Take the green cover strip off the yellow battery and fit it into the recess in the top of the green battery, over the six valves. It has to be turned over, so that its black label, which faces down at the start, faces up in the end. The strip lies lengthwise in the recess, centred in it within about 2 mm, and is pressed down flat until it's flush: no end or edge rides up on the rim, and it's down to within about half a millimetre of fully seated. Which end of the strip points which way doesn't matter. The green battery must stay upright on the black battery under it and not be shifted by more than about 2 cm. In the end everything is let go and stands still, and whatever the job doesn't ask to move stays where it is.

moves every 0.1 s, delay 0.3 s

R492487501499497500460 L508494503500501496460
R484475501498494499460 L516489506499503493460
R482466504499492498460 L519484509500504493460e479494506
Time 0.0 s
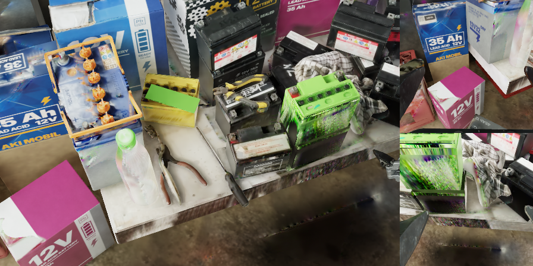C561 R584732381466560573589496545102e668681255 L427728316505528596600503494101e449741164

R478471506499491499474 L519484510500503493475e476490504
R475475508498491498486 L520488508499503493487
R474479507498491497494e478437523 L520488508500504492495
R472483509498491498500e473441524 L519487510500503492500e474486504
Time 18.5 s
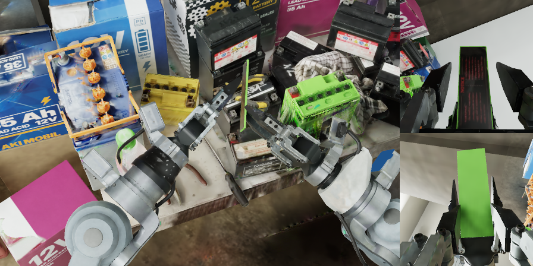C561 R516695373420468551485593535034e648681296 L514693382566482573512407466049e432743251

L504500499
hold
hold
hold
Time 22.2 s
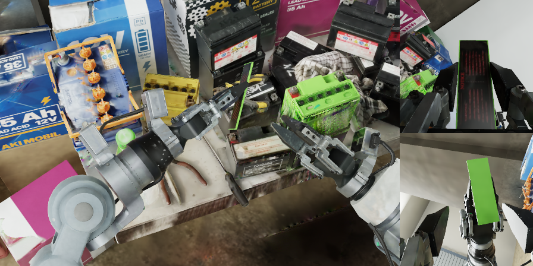C561 R531696366420468551485593535061e658679282 L517694383579492560529418451034e426733259

R514499484 L514507508507507516490e494464524
R503500494 L515507507507508516490e493460524
L515509508507508518490
Re499495504 L516510509507507518490
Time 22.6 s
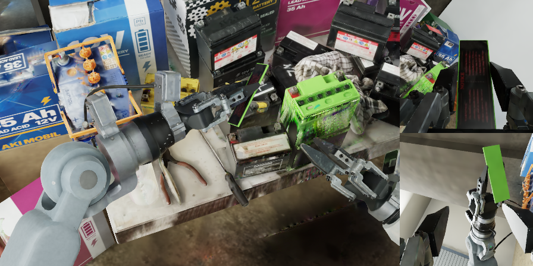C561 R541695358421468552485593535061e663678272 L523697385586506551541433439034e422719268

Re498495504 L519509508507507517490
L519510508507508517490e506458523
L520511508507508516490e507454523
L518513509507507518490
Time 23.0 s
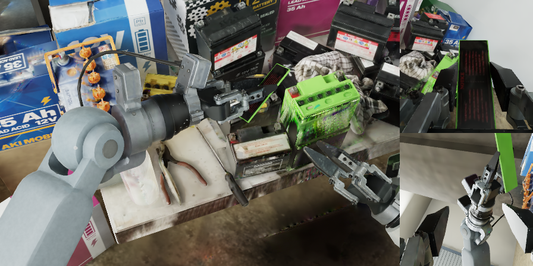C561 R540695357420468551485593534061e664677271 L529700387587521544548449428034e422707276

L519516508507507518490
L520514508507508517490
L517515508506507515490e519462517
L513513507506505513490e516463513
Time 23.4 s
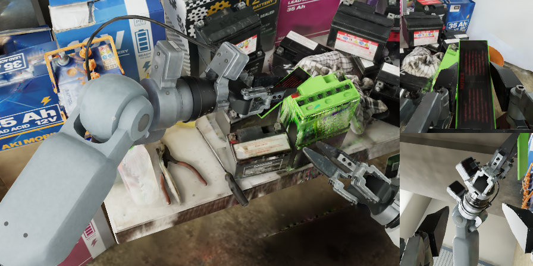C561 R540695357420468551485593534061e664677271 L539706390584540536549472417034e428690286

L507513506505504512490
L505512503503504509490
L503510503503503507490
L501508503502502505490e506482503
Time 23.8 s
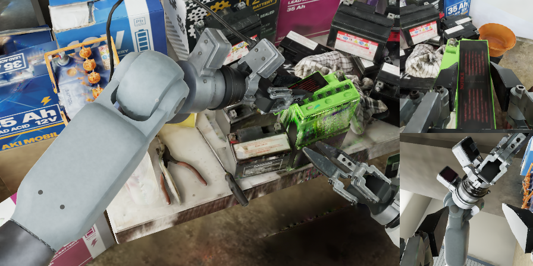C561 R540695357420468551485593534061e664677271 L545711392579552533545487412034e434680292

L502507501502502504490e506481502
L500507502502502505490
L501508502502502505490
L502507502502502505490
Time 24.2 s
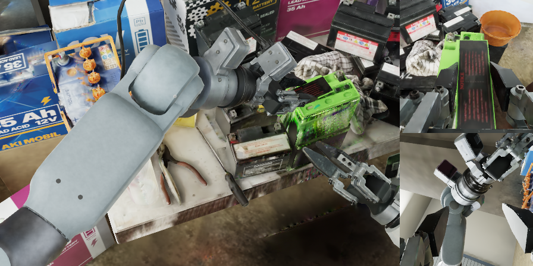C561 R540695357420468551485593534061e664677271 L547715392576557532542494410034e438674294

L501504501501501503490
Le502490500
Le500491499
L498500501
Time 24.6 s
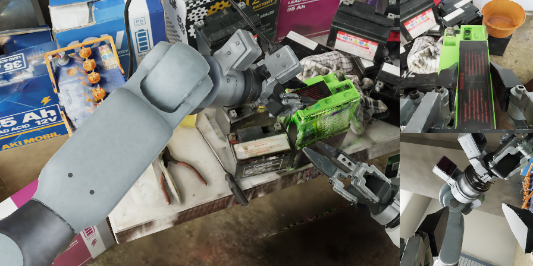C561 R540695357420468551485593534061e664677271 L548718393572561531540499408034e441670295

hold
hold
hold
L511503505
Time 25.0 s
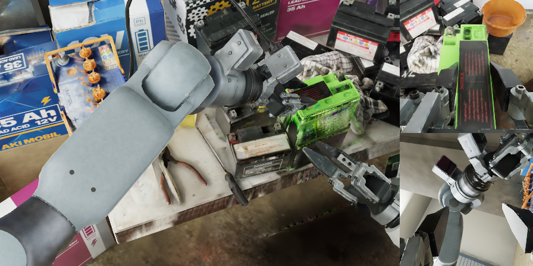C561 R540695357420468551485593534061e664677271 L548718393572562531540500408034e442669296

L520506509
L522507508
L514507508
L510507507
L509508505500500501490
L507507504e511495503
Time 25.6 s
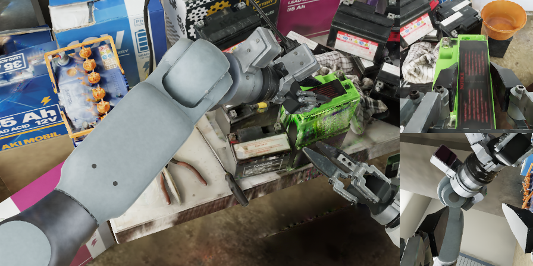C561 R540695357420468551485593534061e664677271 L555719395572562531540500408034e447670298

L506505503e509495503
L504505504
L505504504
L504503502
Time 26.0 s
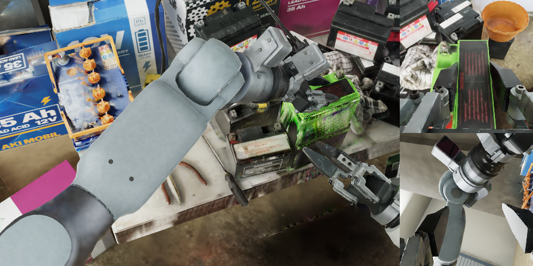C561 R540695357420468551485593534061e664677271 L558722397572562531540500408034e452670300

L501504501
L500504500
L500504500
L500503500
